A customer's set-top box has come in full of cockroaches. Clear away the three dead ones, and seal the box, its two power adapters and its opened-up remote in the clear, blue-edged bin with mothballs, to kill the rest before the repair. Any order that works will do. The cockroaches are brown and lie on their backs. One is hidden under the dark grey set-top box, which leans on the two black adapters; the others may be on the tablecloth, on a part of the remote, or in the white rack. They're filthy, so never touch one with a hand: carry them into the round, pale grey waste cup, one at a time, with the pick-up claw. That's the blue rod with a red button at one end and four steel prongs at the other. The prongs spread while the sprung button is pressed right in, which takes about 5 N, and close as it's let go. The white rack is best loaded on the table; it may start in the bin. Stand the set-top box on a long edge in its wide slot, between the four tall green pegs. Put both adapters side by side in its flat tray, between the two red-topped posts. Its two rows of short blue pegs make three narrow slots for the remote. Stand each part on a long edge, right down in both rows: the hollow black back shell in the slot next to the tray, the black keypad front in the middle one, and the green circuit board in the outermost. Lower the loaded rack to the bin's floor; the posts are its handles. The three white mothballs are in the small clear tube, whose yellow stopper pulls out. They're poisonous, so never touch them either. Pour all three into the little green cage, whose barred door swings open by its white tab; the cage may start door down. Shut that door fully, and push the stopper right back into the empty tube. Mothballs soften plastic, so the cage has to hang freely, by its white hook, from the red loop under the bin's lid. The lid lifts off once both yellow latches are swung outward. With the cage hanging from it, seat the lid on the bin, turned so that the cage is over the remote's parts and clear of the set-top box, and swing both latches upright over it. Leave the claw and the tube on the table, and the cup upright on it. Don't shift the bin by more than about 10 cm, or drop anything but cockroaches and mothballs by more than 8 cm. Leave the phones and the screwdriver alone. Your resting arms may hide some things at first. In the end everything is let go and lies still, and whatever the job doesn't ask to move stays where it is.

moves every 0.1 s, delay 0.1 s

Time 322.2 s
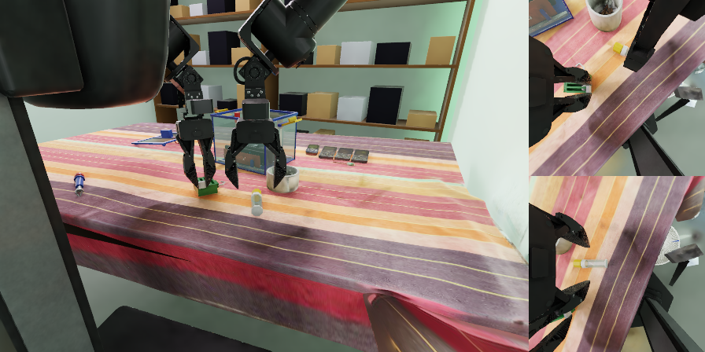C522 R496572395500600497400500495080e549439388 L461575411508599485410501456018e391475452

L498501500500500500516
L498501501500500501514
L499501501500500500506
hold
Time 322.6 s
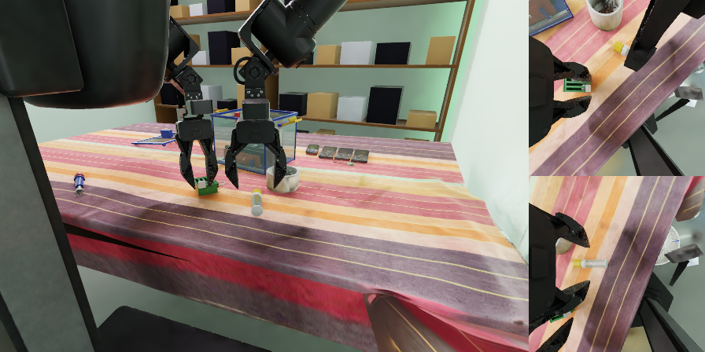C522 R496572395500600497400500495080e549439388 L461575411508599485410501456033e391475452

hold
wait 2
L499494500
L499488501
L499484503
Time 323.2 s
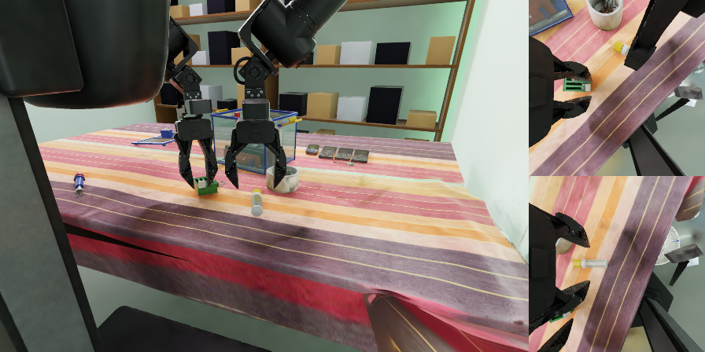C522 R496572395500600497400500495080e549439388 L460574411508598485410501456034e391475453

L500487504
L500488504
L500486503
L501486503e496499501
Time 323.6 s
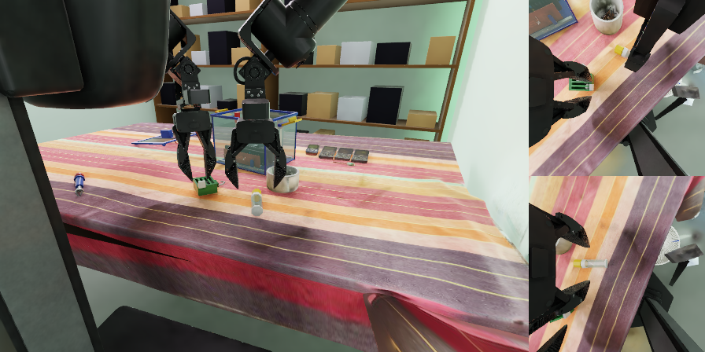C522 R496572395500600497400500495080e549439388 L459569412508598485410501456034e390472454

L502492502e496502500
L501498500
hold
hold
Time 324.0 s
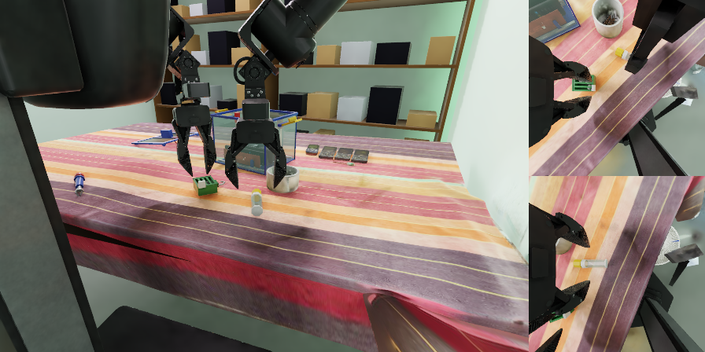C522 R496572395500600497400500495080e549439388 L460567412508599485410501456034e388472454

hold
L498501506499497501500e496499501
L490505520498492502500e484496504
L480510541496484502500e468491507
L471512560495475501500e453486508
L464511576495467500500e443483505
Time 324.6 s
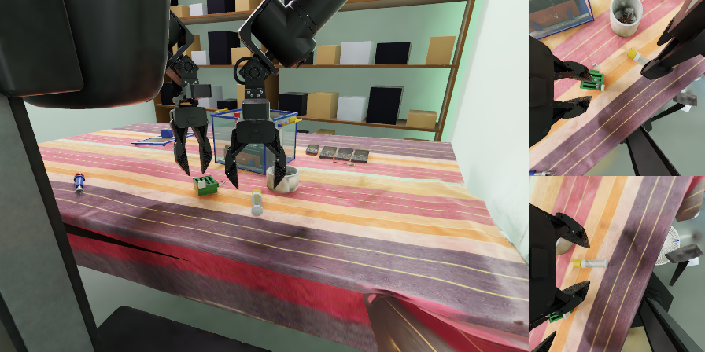C522 R496572395500600497400500495080e549439388 L454570421509598481418496443034e380470455

L460506584495462498500e437482500
L457499591496458495500e434480494
L456492594498457492500e435480488
L456486593500458490500e440482483
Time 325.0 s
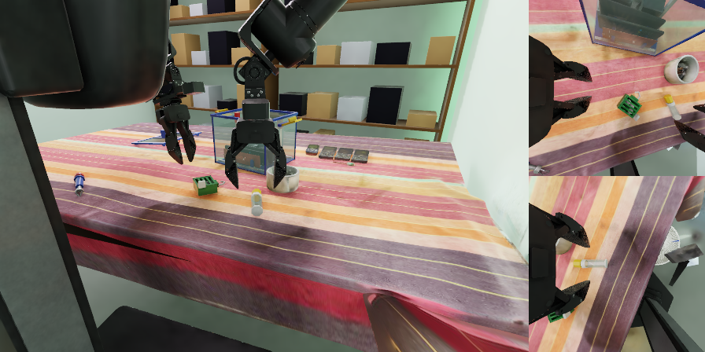C522 R496572395500600497400500495080e549439388 L439571453525595481458493409034e356463455

L456484583501462490500e450485481
L462484567502470492500e462488483
L473489542502481496500e478493489
L488495517501492498500e491497495
